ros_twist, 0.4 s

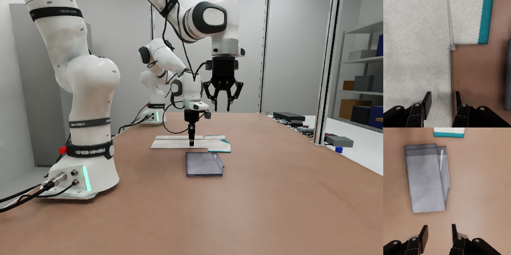R 409 -397 246, 0 0 -100, 100 2 0, 40. L 291 -96 29, -1 0 -100, 3 -100 0, 39. Camera 331 -1159 340, -4 98 -21, 100 4 0

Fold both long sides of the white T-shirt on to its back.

right_twist: {linear: {x: 0.000, y: 0.000, z: 0.000}, angular: {x: 0.00, y: 0.00, z: 0.00}}
right_gripper: {position: 0.040}
left_twist: {linear: {x: 0.000, y: 0.000, z: 0.000}, angular: {x: 0.00, y: -0.01, z: 0.00}}
left_gripper: {position: 0.040}
